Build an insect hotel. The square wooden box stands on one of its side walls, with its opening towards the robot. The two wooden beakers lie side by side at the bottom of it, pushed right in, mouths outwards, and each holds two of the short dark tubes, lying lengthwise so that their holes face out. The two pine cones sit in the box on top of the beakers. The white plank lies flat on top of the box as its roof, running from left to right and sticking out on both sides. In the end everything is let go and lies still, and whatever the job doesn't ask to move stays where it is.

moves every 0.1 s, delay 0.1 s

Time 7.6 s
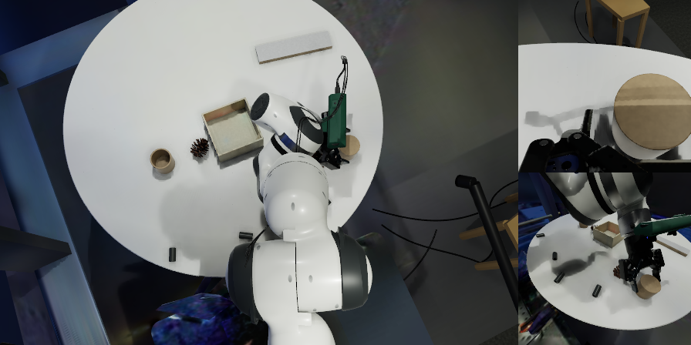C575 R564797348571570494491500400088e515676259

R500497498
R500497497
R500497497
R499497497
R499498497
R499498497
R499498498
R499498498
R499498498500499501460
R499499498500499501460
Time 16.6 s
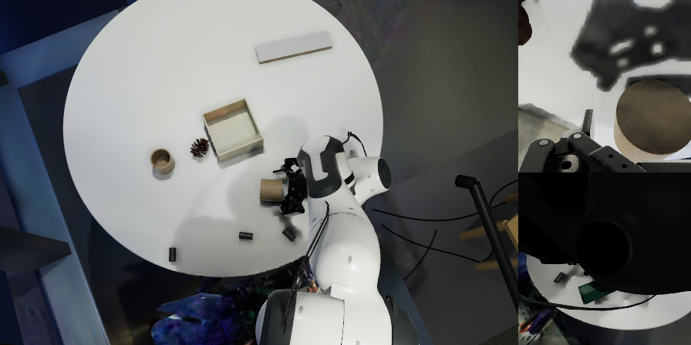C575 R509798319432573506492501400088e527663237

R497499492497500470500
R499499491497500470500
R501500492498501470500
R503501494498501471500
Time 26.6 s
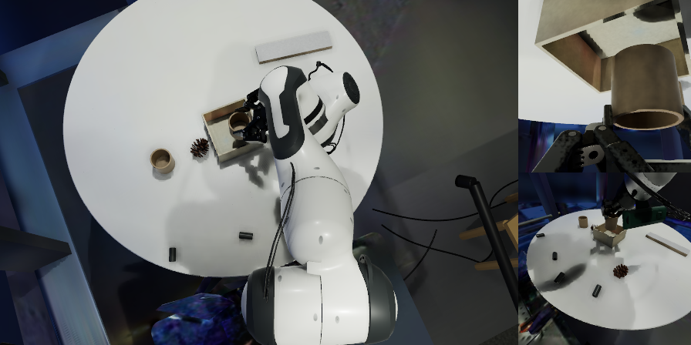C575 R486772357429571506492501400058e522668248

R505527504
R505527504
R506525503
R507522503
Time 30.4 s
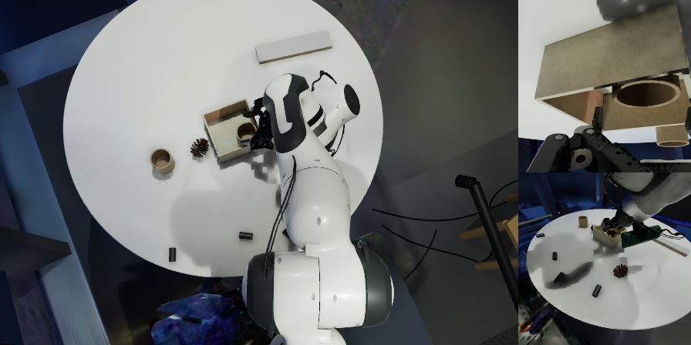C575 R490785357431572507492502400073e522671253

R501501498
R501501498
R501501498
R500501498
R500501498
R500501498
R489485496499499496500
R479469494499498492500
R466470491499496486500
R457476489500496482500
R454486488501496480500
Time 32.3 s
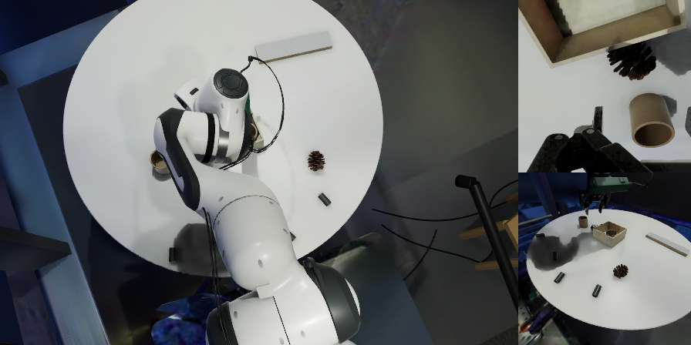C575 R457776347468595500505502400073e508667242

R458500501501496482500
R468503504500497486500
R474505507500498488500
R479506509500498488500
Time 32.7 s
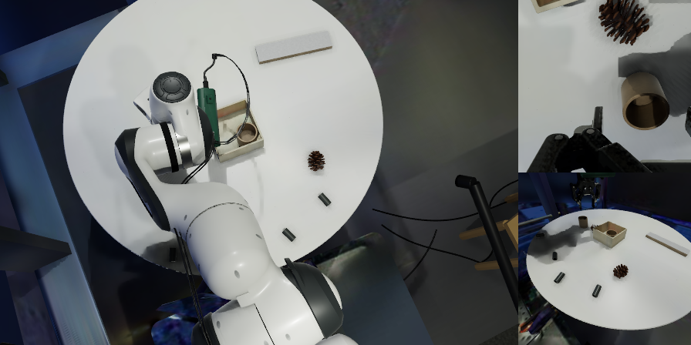C575 R445774344482598501509502400073e503668241

R482505509500498489500
R482504509500499490500
R483504509500499491500
R486504509500499492500
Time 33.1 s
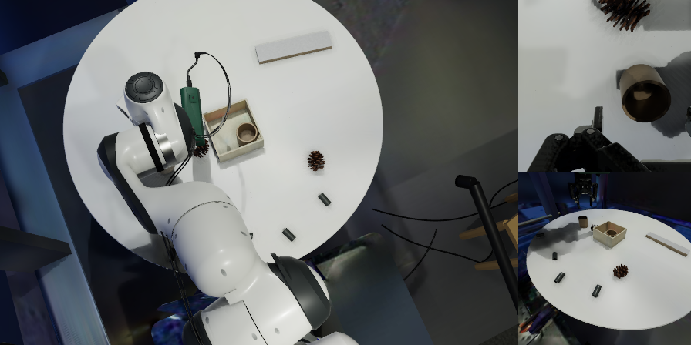C575 R439774343490599500511501401073e499670243

R488504509500499492500
R489504509500499492500
R489503509500500492500
R489503509501500493500
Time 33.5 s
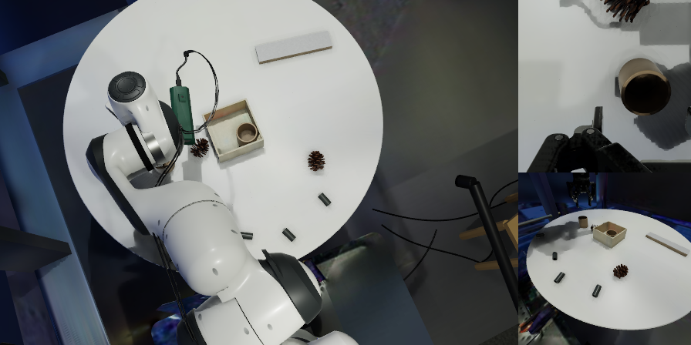C575 R436774342495600499513500401073e497671244

R492504509501500494500
R495504510501500495500
R498504510501500496500
R499504510501500496500
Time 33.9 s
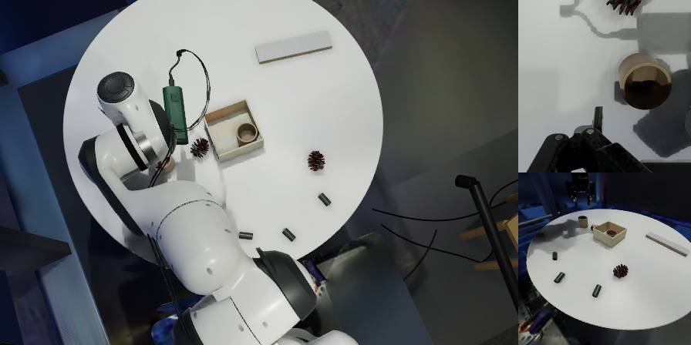C575 R434774342497600499513500401073e495672245

R499504510501501496500
R499504510501501496500
R498504508
R497503506
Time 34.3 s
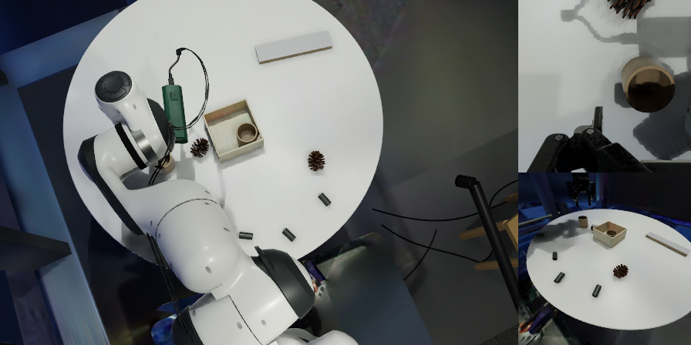C575 R435775344499600500513500401073e495673246

R497502503
hold
R499498499
R501498498
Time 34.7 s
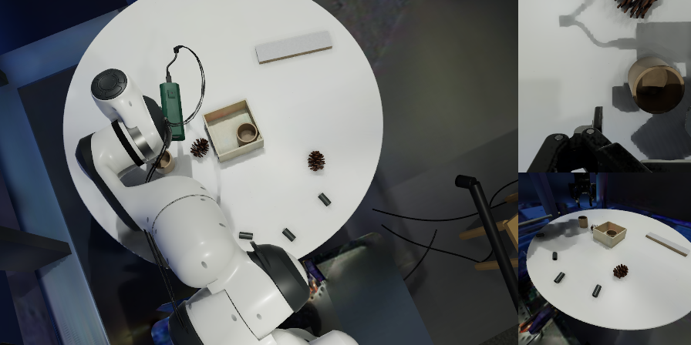C575 R434776345501600500513500401073e493674247

R501498498
R502499497
R502499497
R502499497
R502499498
R502499498
R502499498
R502499498500500501460
R502499498500500501460
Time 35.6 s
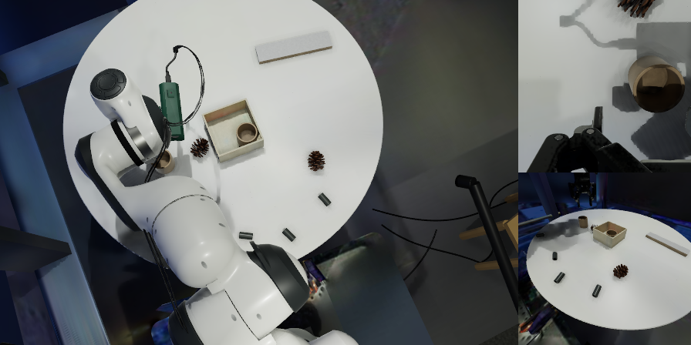C575 R433776345501600500513500401073e493674247

R502499498500500501460
R501499498500500501469
R500500499500499501484
R499500500500499501494
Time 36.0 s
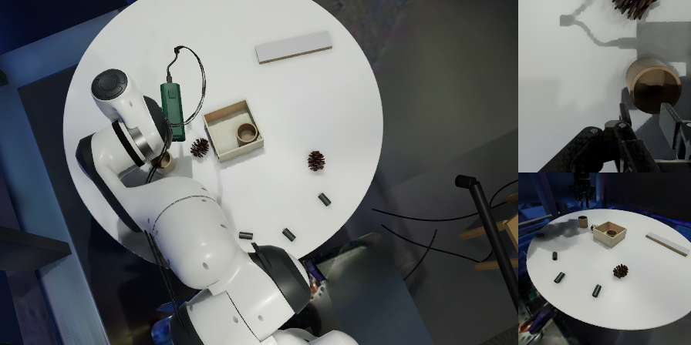C575 R434775345501600500512500401029e494674247

hold
R498501502
R498501502
R499501501
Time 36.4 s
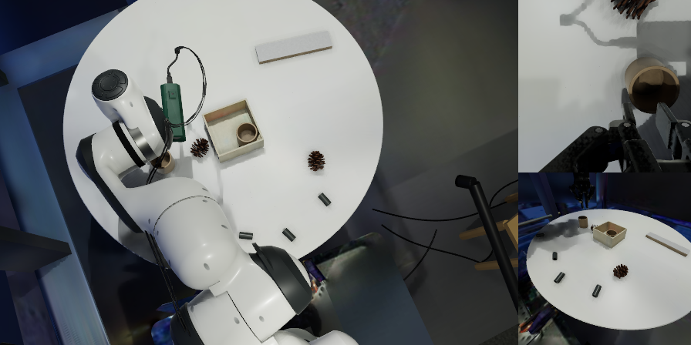C575 R434775344500600500512500401026e494674247

hold
hold
hold
R500514501
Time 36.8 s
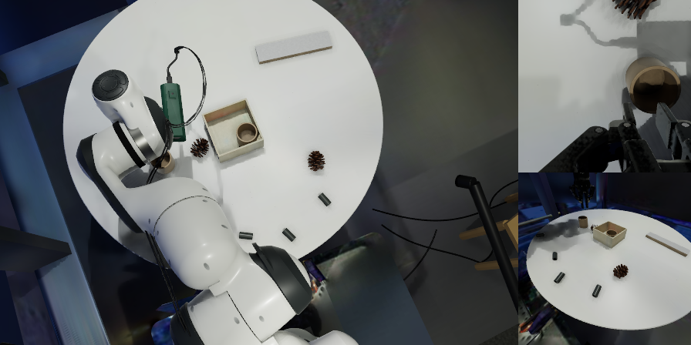C575 R434775345500600500513500401026e494674247

R501525502
R501530502
R500533503
R498531504
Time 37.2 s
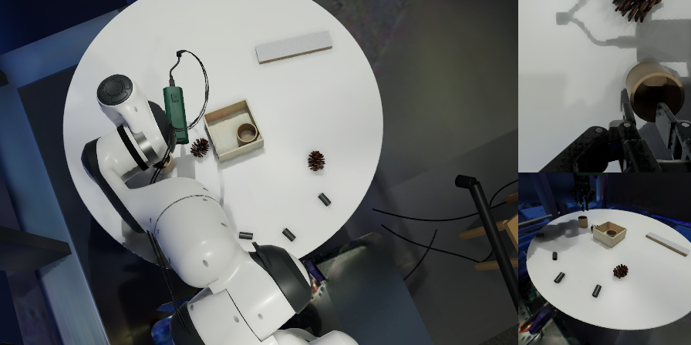C575 R435780344500600501513501401026e494674247

R497527504
R497522504
R497515503
R496512503
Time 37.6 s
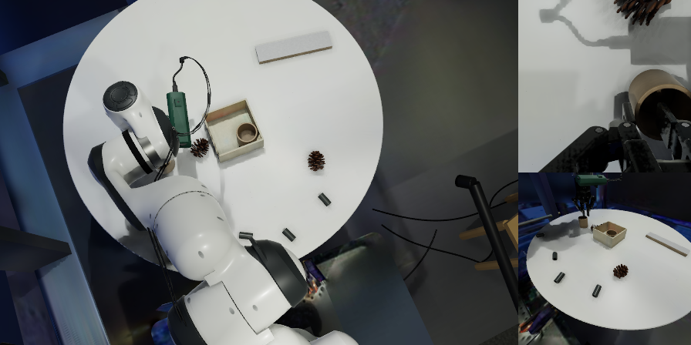C575 R436787345500600501514501401026e493676249

R496511503
R496512502
R496514502
R497515502
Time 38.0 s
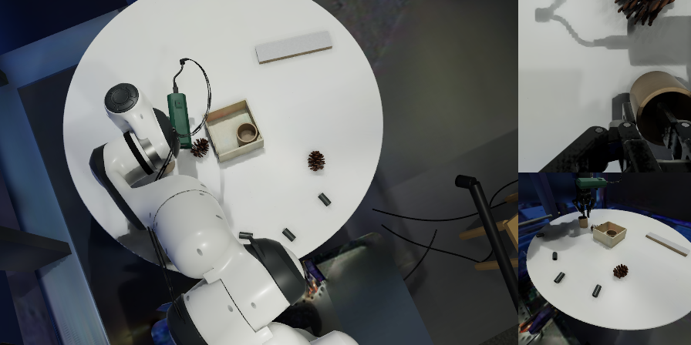C575 R435789345500600501514501401026e492677250

R497513503
R497510503
R496507503
R496505503
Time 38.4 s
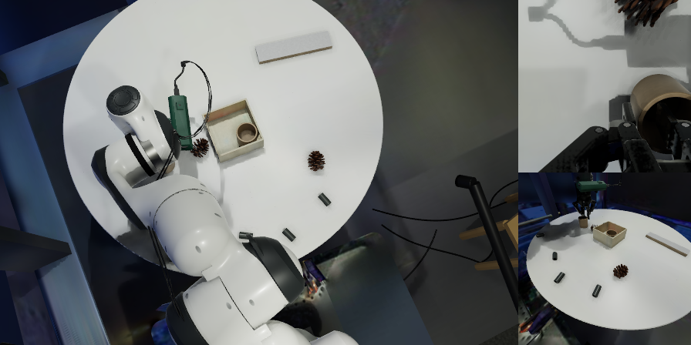C575 R436791345501600501514501401026e492677251

R496504503
R496504503
R496503503
R497502503
R497500503
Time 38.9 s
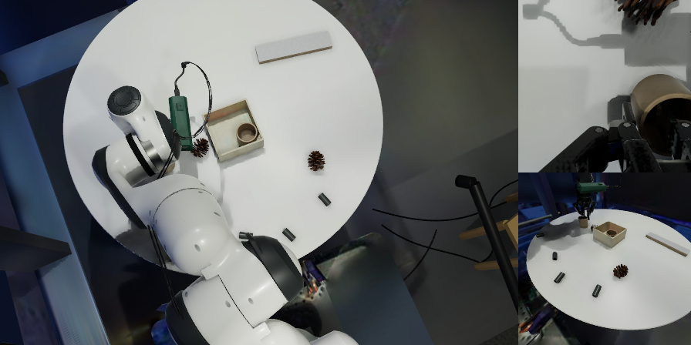C575 R435793345500600500513500401026e491678251

R498499502
hold
hold
hold
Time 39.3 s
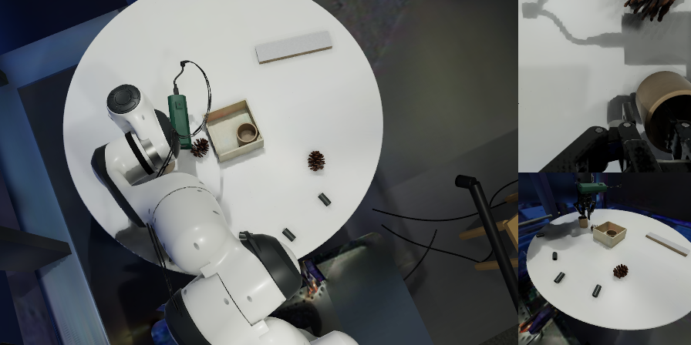C575 R434793346499600501513501401026e491679252

R501500498
R501500498
R501500498
R501500498
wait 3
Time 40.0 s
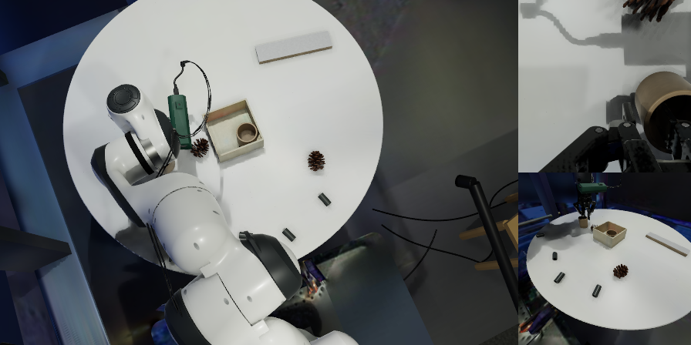C575 R434793346500600500513500401026e491679252

hold
R500499500500500500474
R500499500500500500474
R500499500500500500475
R500499500500500500490
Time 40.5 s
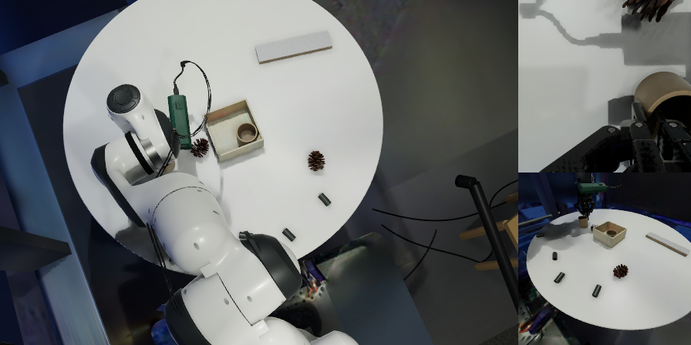C575 R435793346500600500513500401009e491679252

R500500499500500500493
R500500499500500500493
R500500499500500500493
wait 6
R501479500
R501458500
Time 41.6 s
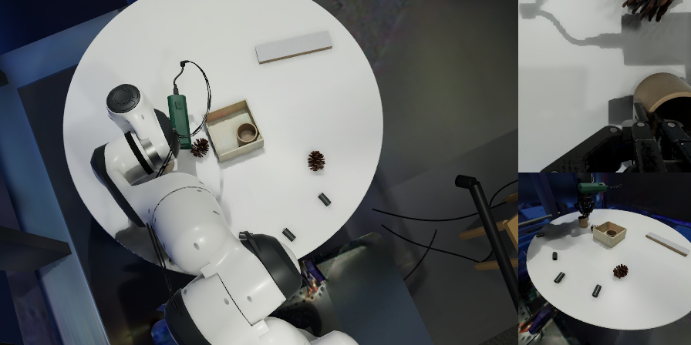C575 R434793345500600500513500401008e491678251

R512444506
R524436512
R537448519
R546465523
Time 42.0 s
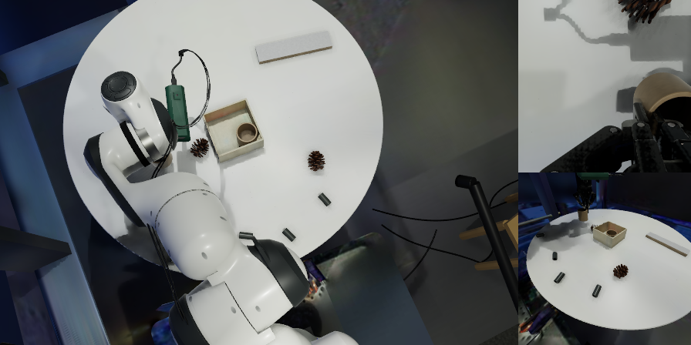C575 R436779347499600499513499401008e494675249

R546481524
R544491524
R543494524
R539494523
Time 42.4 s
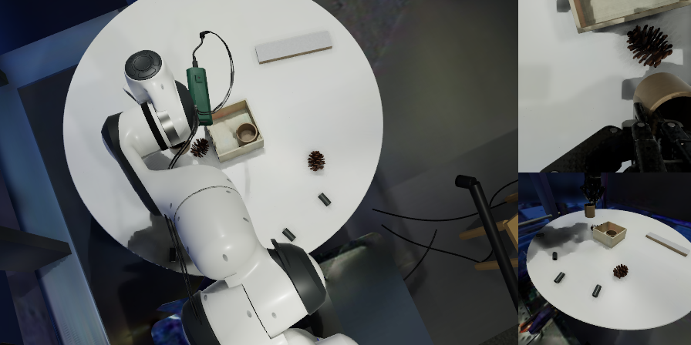C575 R450773353499600500513500401008e499673249

R540493524
R539494525
R537495524
R527497519
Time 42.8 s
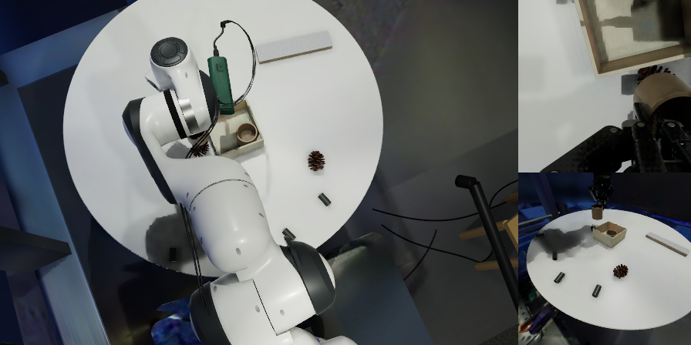C575 R462771359499600500513500401008e502673251

R522501518
R518504516
R516505516
R516505516
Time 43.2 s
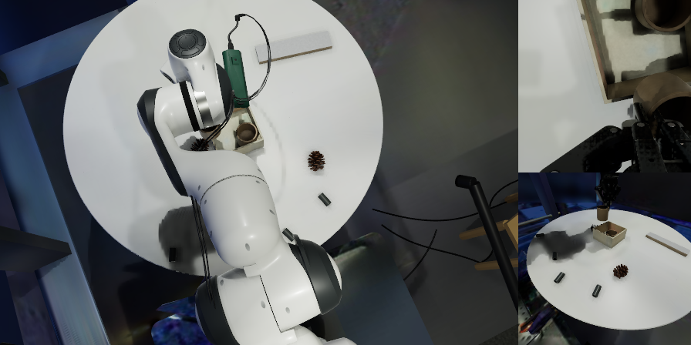C575 R469771363499600500513500401008e504673252

R514504515
R512504514
R511503513
R510503513
